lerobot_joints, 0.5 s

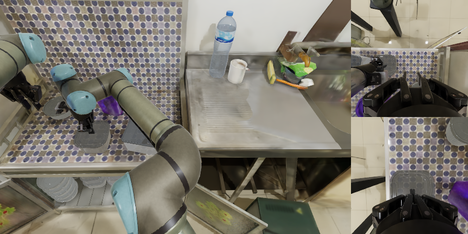R joints 138 -26 25 -89 -90 129, 477 436 92, -1 0 -100, 98 18 -1, 0. L joints 110 -86 96 -100 -91 10, 441 602 258, 0 -2 -100, -18 98 -2, 35. Camera 3 -8 773, 67 9 -73, 15 -99 2
{"right_j1.pos": 138.4, "right_j2.pos": -25.7, "right_j3.pos": 24.8, "right_j4.pos": -88.8, "right_j5.pos": -90.0, "right_j6.pos": 128.8, "right_grip.pos": 1, "left_j1.pos": 110.3, "left_j2.pos": -85.6, "left_j3.pos": 95.8, "left_j4.pos": -100.2, "left_j5.pos": -91.2, "left_j6.pos": 10.5, "left_grip.pos": 40}

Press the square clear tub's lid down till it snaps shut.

{"right_j1.pos": 138.4, "right_j2.pos": -25.8, "right_j3.pos": 25.7, "right_j4.pos": -89.6, "right_j5.pos": -90.0, "right_j6.pos": 128.8, "right_grip.pos": 0, "left_j1.pos": 110.3, "left_j2.pos": -85.6, "left_j3.pos": 95.8, "left_j4.pos": -100.2, "left_j5.pos": -91.2, "left_j6.pos": 10.5, "left_grip.pos": 40}
